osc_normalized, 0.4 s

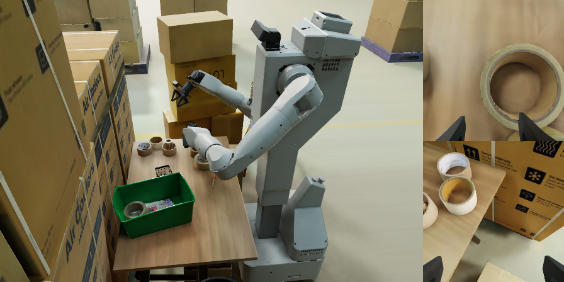R 526 -485 221, 70 31 -65, 41 -91 0, 79. L 446 -185 95, -1 -57 -82, -100 0 1, 44. Camera 502 1334 1161, -9 -82 -56, -99 11 0

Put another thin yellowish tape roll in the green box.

[0.000, 0.000, 0.000, 0.000, 0.000, 0.000, -0.78, 0.018, -0.030, -0.025, -0.003, -0.001, -0.004, 0.00]
